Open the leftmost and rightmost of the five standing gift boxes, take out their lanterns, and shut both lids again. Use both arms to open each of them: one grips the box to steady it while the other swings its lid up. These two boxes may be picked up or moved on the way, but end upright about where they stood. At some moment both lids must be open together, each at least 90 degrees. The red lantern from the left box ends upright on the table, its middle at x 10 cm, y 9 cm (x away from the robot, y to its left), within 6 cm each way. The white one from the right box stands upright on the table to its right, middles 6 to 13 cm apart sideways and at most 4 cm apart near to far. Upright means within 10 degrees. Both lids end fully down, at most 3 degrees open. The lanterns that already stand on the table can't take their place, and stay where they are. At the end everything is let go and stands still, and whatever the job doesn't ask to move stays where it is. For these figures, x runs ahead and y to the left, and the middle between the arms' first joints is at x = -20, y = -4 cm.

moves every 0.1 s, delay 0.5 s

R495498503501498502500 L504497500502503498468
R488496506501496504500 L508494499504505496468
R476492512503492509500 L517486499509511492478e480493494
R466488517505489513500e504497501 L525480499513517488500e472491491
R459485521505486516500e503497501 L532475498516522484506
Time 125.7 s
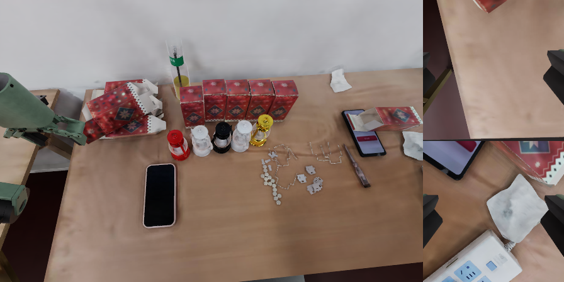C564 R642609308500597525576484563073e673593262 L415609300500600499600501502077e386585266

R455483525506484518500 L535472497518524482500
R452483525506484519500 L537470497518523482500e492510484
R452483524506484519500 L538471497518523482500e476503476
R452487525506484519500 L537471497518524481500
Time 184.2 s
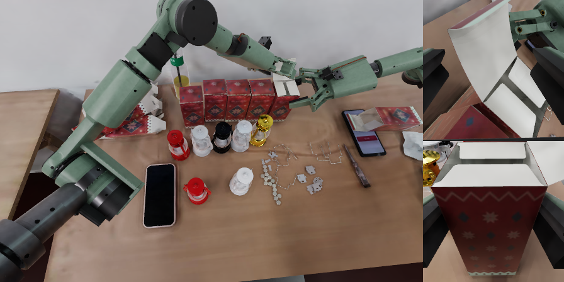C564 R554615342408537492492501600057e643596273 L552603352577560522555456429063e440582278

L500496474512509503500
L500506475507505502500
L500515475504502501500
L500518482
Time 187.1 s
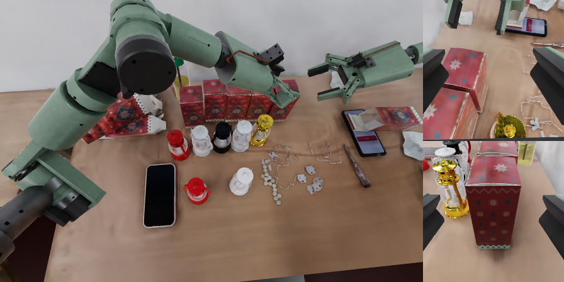C564 R570603343408538493492500600071e652592275 L545588329578557524529499404063e424584277

hold
hold
hold
hold
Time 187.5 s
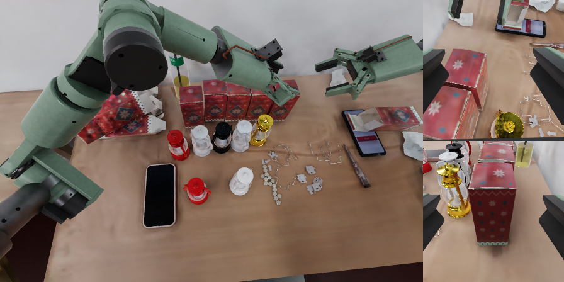C564 R571602343408538492492501600071e653591275 L544587329578558524529499404063e423584278

hold
hold
hold
hold
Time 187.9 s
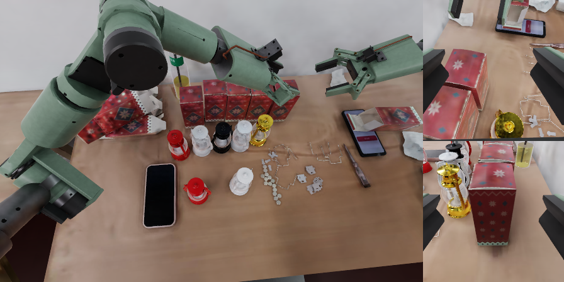C564 R571602343408538492492501600071e653591275 L544587328578558524529499404063e423584278

hold
hold
hold
hold
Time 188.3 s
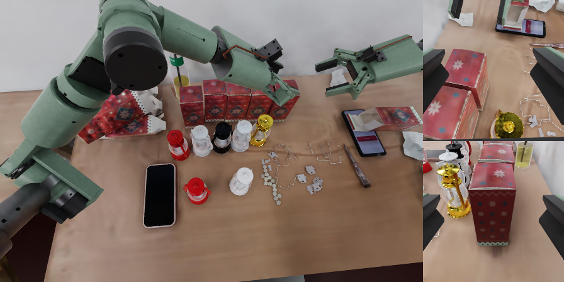C564 R571602343408538492492501600071e653591275 L544587328578558524529499404063e423584278

done
